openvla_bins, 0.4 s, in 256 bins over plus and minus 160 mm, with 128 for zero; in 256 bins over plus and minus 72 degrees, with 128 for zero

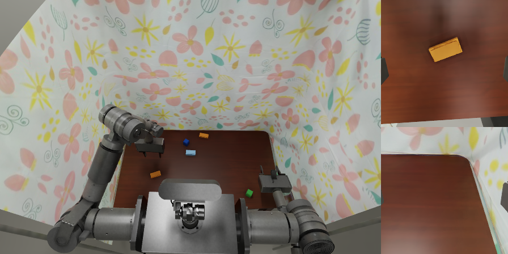R 448 234 1269, 4 -58 81, 100 0 -5, 80. L -221 168 1307, -1 61 79, 100 6 -3, 80. Camera 1358, -2 -54 -84

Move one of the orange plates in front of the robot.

128 128 128 128 128 128 255 130 191 165 120 112 97 255
